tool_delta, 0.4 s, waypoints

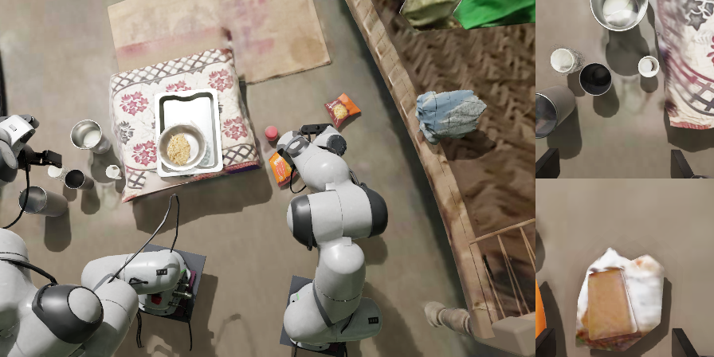R 159 1410 399, -15 97 20, 99 13 11, 88. L -655 1050 256, 0 100 -1, 99 0 10, 88. Camera 1461, 0 98 21, 100 0 0

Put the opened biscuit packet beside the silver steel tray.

R514500490498504500501 L500499500500501500501
